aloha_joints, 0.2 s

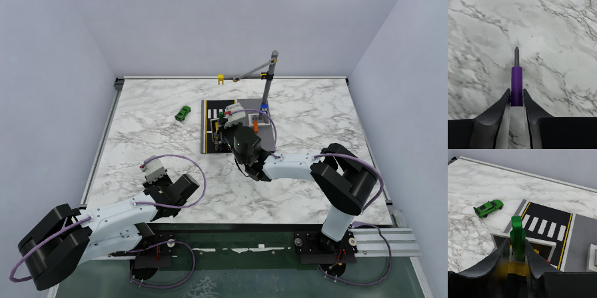R joints 50 105 53 49 27 -1, 386 41 172, 92 39 -5, 39 -92 2, 15. L joints -49 62 18 -25 -65 -71, 214 274 51, 76 51 -40, 56 -83 3, 12. Camera -108 40 840, 49 -1 -87, -1 -100 0
[-0.852, 1.086, 0.311, -0.443, -1.129, -1.239, 0.14, 0.881, 1.829, 0.931, 0.852, 0.477, -0.009, 0.17]

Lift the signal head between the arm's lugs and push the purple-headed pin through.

[-0.850, 1.036, 0.338, -0.506, -1.173, -1.218, 0.00, 0.883, 1.818, 0.938, 0.864, 0.487, -0.012, 0.00]
